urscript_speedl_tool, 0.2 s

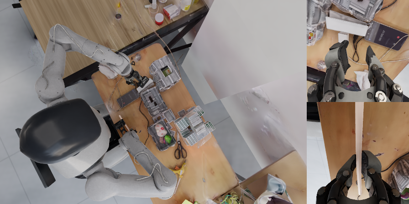R -151 1293 -75, -8 99 11, 81 0 58, 9. L -111 1185 265, 28 94 -21, -61 0 -79, 31. Camera 1347, 0 99 11, 100 0 0

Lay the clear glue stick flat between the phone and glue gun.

speedl(in_tool([0.082, -0.001, 0.108, 0.02, -0.01, -0.08]), a=5) # right
rq_move(255) # right
speedl(in_tool([0.000, 0.000, 0.000, 0.00, 0.00, 0.00]), a=5) # left
rq_move(185) # left
